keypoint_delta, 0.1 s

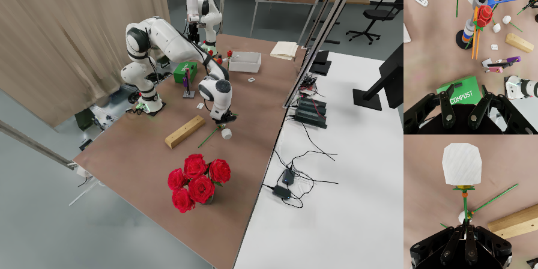R 97 745 665, 5 96 26, -97 11 -21, 6. L -91 578 1358, -2 94 -33, -50 -30 -81, 76. Camera 882, -4 80 60, 100 5 0

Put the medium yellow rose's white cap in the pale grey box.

R472466549482494520504498505 L550443488459461475487497447
